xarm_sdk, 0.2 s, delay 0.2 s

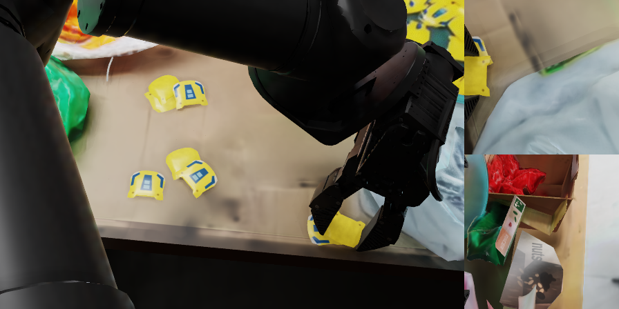R 486 -338 286, 94 26 -24, 27 -96 1, 108. L 335 14 16, -1 11 -99, -42 -90 -10, 39. Camera -10 199 702, 54 -7 -84, -4 -100 6
right.set_servo_cartesian([486.0, -338.5, 286.5, 177.0, -76.2, 18.7])
right.set_gripper_position(850)
left.set_servo_cartesian([334.6, 13.7, 16.4, -174.3, 3.5, -24.4])
left.set_gripper_position(311)

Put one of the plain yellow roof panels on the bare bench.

left.set_servo_cartesian([373.7, 45.0, 42.6, -176.3, 2.7, -50.6])
left.set_gripper_position(225)
